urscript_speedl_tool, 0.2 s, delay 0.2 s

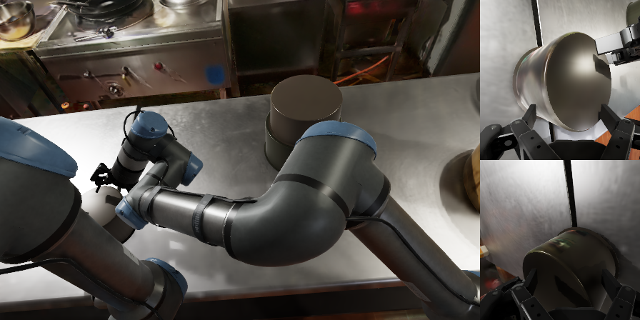R -446 722 470, -61 78 -12, 79 60 -11, 88. L -518 718 394, 59 78 20, 81 -59 -9, 88. Camera 827, -8 78 62, 99 10 0

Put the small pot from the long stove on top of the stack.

speedl(in_tool([0.009, -0.001, -0.035, 0.00, 0.00, 0.00]), a=5) # right
rq_move(0) # right
speedl(in_tool([0.018, 0.034, -0.008, 0.00, 0.00, 0.00]), a=5) # left
rq_move(0) # left
